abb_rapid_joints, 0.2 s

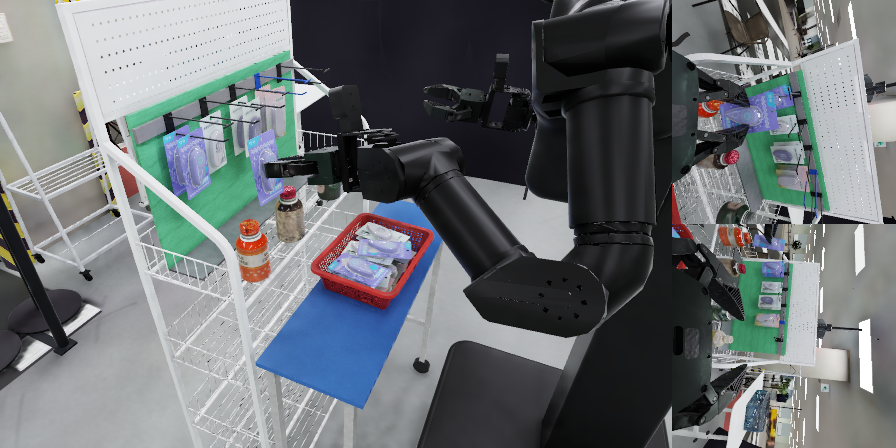R joints 57 -1 -7 -141 -3 -10 11, 340 -233 278, 99 15 7, 14 -99 9, 89. L joints 17 38 -4 -142 34 42 22, 495 211 247, 95 -14 -26, -19 -97 -17, 32. Camera 50 872 618, 36 -76 -54, -91 -42 0
T_ROB_R: MoveAbsJ [57.3,-1.1,-7.1,-141.4,-3.1,-10.3,11.1], vmax, fine, tool0;
T_ROB_R: g_MoveTo 89.4;
T_ROB_L: MoveAbsJ [16.6,38.2,-4.2,-142.3,34.2,41.6,22.4], vmax, fine, tool0;
T_ROB_L: g_MoveTo 32.5;

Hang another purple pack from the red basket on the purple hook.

T_ROB_L: MoveAbsJ [14.0,35.4,-8.1,-137.7,29.3,37.0,25.1], vmax, fine, tool0;
T_ROB_L: g_MoveTo 18.5;
